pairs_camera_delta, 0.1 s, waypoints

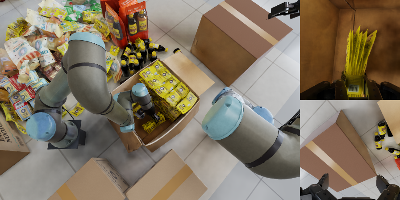R 529 -342 665, -3 -14 99, -100 4 -2, 88. L 34 133 1074, 29 61 73, -64 -44 63, 29. Camera 1120, -1 -36 -93

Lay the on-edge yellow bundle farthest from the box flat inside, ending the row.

L: position x=+0 y=+0 z=+1 rotation rx=+0.2 ry=-0.2 rz=+0.0 grip=+8
